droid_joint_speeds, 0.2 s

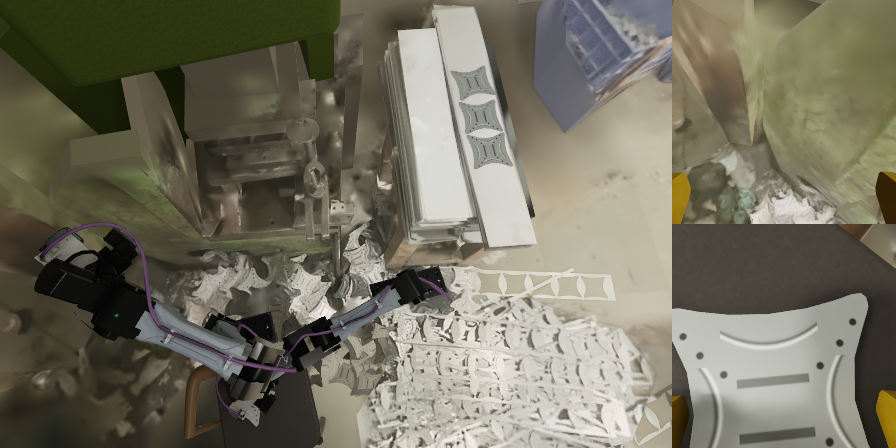R joints 104 193 139 -3 -17 -24, -191 316 393, -41 44 -80, 73 68 0, 93. L joints 50 51 66 -46 16 10, 211 433 1016, 73 45 -50, 52 -85 -1, 93. Camera -92 -11 1748, 30 -8 -95, -26 -97 0

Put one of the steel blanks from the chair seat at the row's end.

[0.00, -0.02, -0.03, 0.01, 0.00, 0.00, 0.00, 0.00, 0.00, 0.00, 0.00, 0.00, 0.00, 0.00]
